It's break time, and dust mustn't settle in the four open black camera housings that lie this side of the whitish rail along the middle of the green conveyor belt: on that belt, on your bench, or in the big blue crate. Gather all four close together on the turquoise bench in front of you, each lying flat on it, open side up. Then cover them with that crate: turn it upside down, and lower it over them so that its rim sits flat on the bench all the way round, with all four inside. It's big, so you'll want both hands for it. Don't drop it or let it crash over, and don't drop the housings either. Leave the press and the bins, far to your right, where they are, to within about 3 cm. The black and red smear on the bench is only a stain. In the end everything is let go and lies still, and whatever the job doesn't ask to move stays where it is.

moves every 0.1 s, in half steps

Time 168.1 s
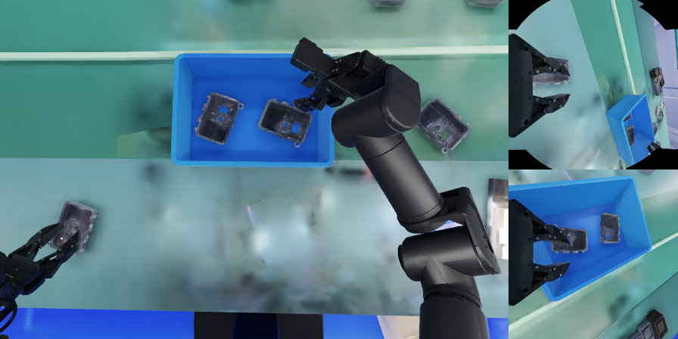C585 R524687313463592517540499592046e573628223 L379686226524578558592500461047e405622117

R492518501 L485522473497494500500
R492514501500498497500 L487520477e500482487
R493514499 L489520476497496500500e496478486
R494512501498498496500 L488522473
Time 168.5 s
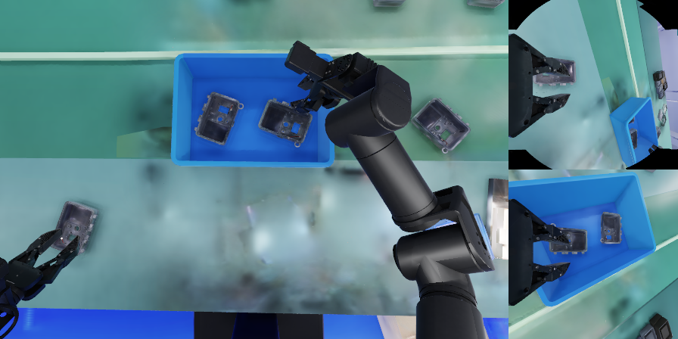C585 R523690313465592516539499592046e571629223 L376690222522578558593500464047e406620114

R494512501 L490520474497498500500
R493510502 L489520476
R494510501 L490518477497496500500
R496510499500498497500 L492516478
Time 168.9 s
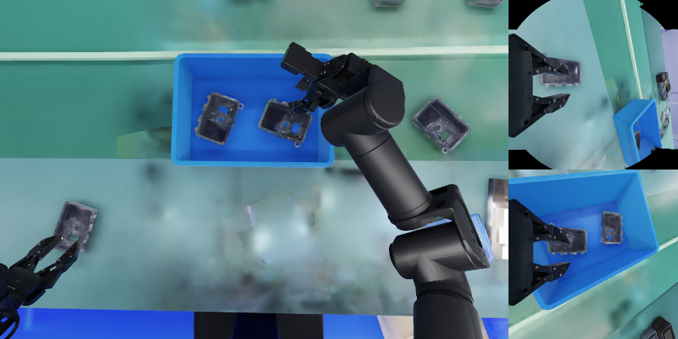C585 R521691313466593515539499592046e569629224 L374692219521579558594500465047e407619113

R496512499 L494514482e495480491
R496510502 L494514482497498500500e489478491
R498506503 L494514482
R499506502 L496514486
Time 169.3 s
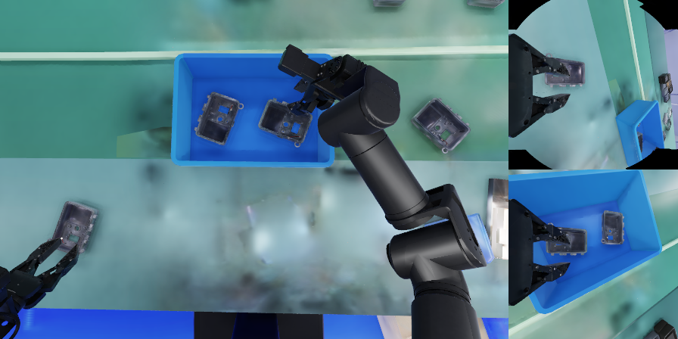C585 R521693313466593515538500592046e568629224 L373694216520579557594500466047e406617112

R497506500500498497500 L497512488500498500500
R497506500 L497510488
R497504500 L496510486e492482494
R499504502 L494510488e487480494
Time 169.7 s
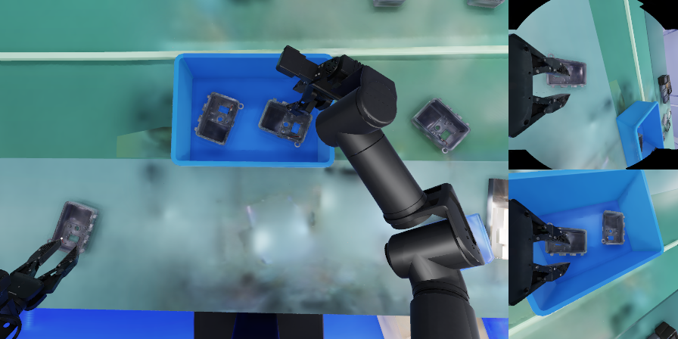C585 R520694312467593514538500593046e567629224 L372695215520579558595500467047e406616112

R497506500 L497510485497498500500
R497506500 L497510488
R497508500500500497500e502490507 L499508489
R498508499e501490508 L497508490
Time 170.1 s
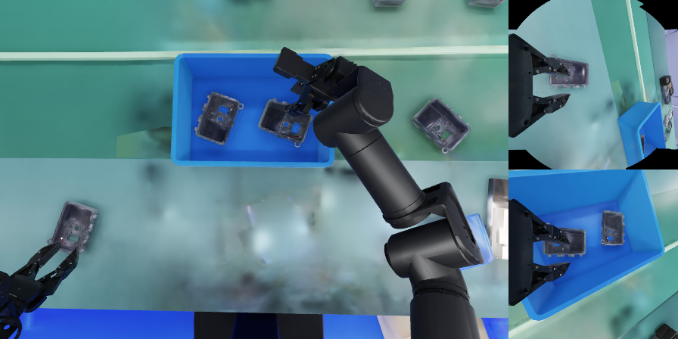C585 R519696312467593514538500593046e567628225 L371696214519579558595500468047e405614111

R505504504 L497510488e491486498
R503504502 L497510488e490484497
R500504503498498499500 L496510486497500500500
R497506500 L497510488
